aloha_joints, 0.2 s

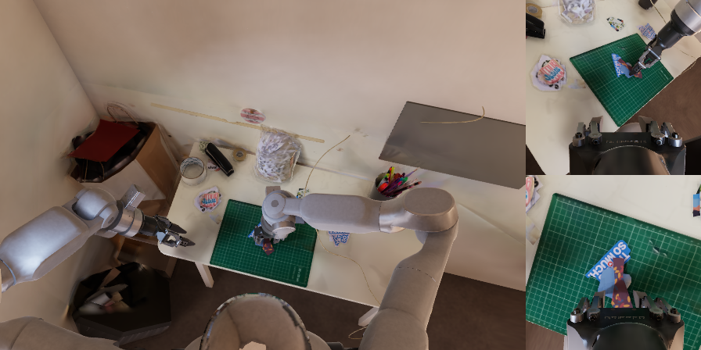R joints 11 62 -80 99 155 -17 60, 398 -42 16, 3 9 -99, 5 -99 -9, 43. L joints -38 -19 105 -103 -79 31 38, 382 181 134, 0 -64 -77, -76 -50 41, 55. Camera -31 -2 1362, 44 -3 -90, -4 -100 1
[-0.666, -0.334, 1.832, -1.797, -1.379, 0.538, 0.655, 0.54, 0.193, 1.075, -1.392, 1.721, 2.700, -0.297, 1.055, 0.43]

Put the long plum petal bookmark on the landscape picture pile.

[-0.666, -0.334, 1.832, -1.797, -1.379, 0.538, 0.655, 0.56, 0.193, 1.077, -1.392, 1.721, 2.696, -0.300, 1.057, 0.42]
